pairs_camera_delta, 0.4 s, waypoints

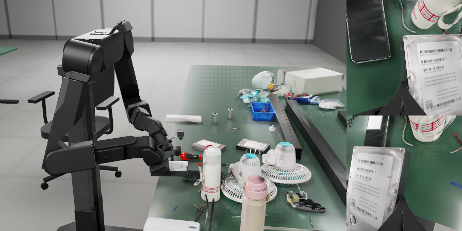R -22 229 1499, 46 67 58, 8 62 -78, 0. L -9 199 1606, 43 90 -8, -22 3 -97, 0. Base. Camera 828, 0 -94 -34

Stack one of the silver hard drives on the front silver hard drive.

R: position x=+0 y=+0 z=+1 rotation rx=+0.1 ry=-0.1 rz=+0.0 | L: position x=+0 y=+0 z=+0 rotation rx=-0.1 ry=+0.0 rz=+0.0 | base forward=+6 left=+19 turn_left=-0.7
